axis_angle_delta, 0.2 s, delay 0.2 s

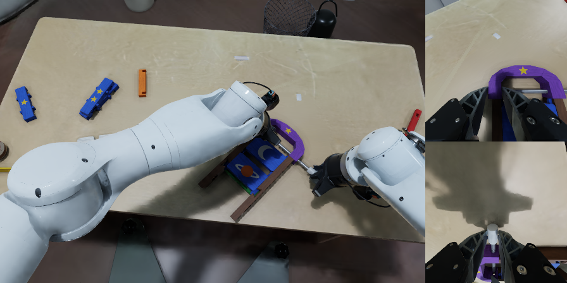R 462 -270 23, 18 24 -96, -81 59 0, 16. L 566 -128 29, 40 -29 -87, -59 -81 -1, 24. Camera 181 -62 745, 41 7 -91, 17 -99 0

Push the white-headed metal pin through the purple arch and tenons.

right position: 0.5 0.5 0.0; rotation: 0.48 -0.77 -0.41 0.1; gripper: 0.0
left position: 0.0 0.0 0.0; rotation: -0.48 0.71 -0.52 0.1; gripper: 0.0
